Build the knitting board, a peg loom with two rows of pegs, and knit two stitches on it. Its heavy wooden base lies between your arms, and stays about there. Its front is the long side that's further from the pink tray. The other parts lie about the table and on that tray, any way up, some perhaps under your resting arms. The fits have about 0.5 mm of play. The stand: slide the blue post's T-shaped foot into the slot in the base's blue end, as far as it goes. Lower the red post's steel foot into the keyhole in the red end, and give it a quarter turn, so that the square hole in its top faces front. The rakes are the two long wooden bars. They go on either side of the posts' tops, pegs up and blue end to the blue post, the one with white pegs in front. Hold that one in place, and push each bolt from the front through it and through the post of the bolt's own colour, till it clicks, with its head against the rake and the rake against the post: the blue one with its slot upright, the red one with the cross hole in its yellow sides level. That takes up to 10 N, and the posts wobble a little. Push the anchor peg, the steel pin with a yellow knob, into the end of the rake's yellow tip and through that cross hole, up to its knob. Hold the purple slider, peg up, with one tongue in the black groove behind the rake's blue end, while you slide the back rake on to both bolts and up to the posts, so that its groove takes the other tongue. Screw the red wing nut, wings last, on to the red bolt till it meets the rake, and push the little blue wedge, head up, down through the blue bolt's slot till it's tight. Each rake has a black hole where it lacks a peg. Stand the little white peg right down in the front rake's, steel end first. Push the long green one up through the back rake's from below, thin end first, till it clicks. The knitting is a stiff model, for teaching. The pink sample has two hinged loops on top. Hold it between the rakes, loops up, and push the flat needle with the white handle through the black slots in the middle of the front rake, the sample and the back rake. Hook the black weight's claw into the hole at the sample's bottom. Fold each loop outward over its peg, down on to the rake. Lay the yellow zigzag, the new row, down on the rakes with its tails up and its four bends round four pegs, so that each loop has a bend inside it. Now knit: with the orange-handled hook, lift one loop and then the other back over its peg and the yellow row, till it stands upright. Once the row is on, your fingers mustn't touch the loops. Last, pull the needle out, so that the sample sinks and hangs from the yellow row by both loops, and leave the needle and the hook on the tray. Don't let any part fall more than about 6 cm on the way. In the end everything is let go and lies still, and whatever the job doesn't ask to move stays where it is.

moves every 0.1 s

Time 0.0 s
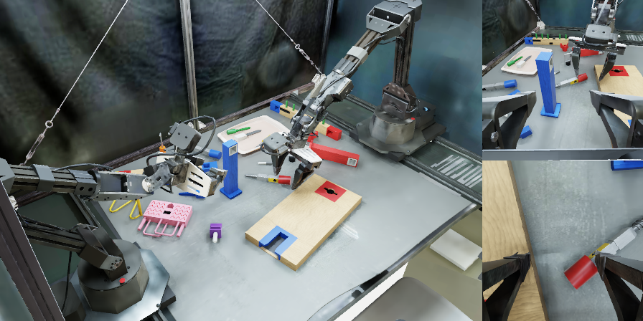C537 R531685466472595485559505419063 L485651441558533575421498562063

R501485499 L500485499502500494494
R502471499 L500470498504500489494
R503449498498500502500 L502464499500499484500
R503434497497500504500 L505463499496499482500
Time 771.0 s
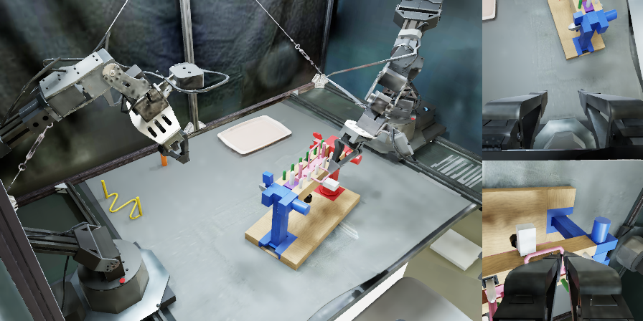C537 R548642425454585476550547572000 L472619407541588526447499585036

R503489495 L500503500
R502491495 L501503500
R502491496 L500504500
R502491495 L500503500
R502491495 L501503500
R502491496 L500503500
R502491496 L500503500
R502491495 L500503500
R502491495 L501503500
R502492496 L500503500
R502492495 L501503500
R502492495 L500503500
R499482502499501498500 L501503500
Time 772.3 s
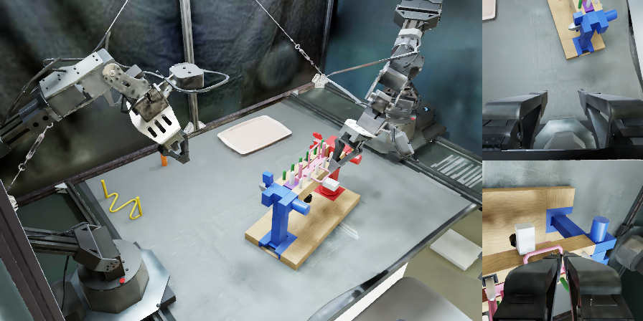C537 R549641425454586477550547572000 L472619407541588526447499585036

R496472509499503495500 L500503500
R494469521499504489500 L501503500
R490470531498505485500 L501503500
R493475522497504490500 L501503500
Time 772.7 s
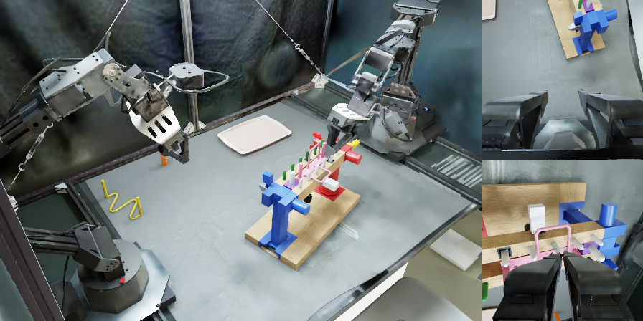C537 R546636432465592481560538571000 L472619407541588526447499585036

R496478520496503489500 L500504500
R503481518496500488500 L500503500
R502481516495500489500 L501503500
R500482516494500490500 L501503500
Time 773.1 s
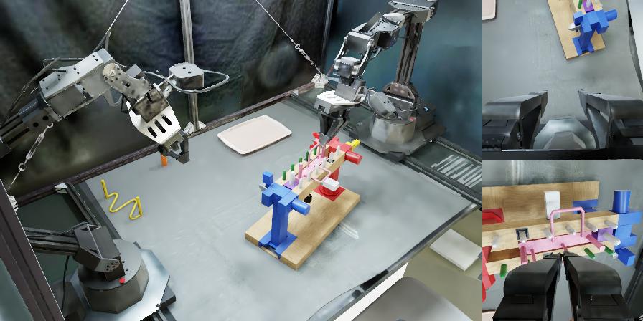C537 R546634439479596479566529570000 L472619407541588526447499585036

R502483513493499490500 L501503500
R503484512493499491500 L501503500
R502484508494499494500 L501503500
R503489504495499495500 L501503500
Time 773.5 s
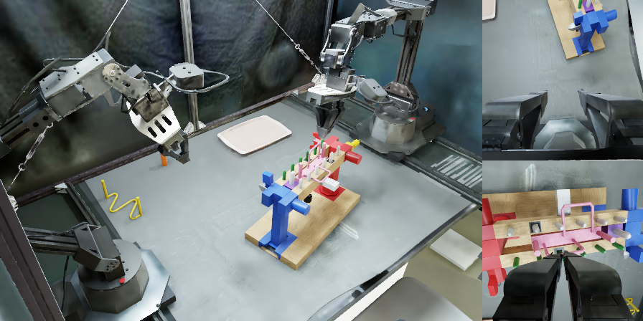C537 R546633444491596475568525569000 L472619407541588526447499585036

R504493501495498496500 L500503500
R503496501494498497500 L500503500
R503499501495499496500 L500503500
R503499502496499496500 L500503500
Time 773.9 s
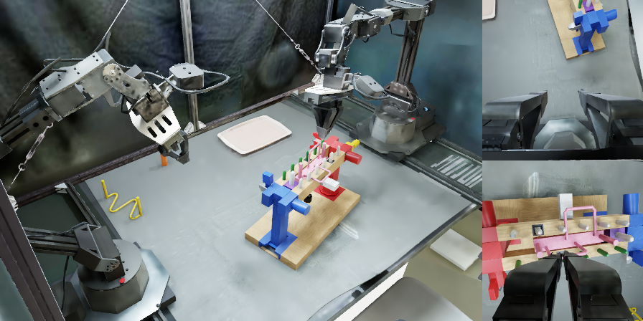C537 R547633444496595470568524569000 L472619407540588526447499585036

R503498501497499498500 L501502500
R503497500
R503496499
R503495499
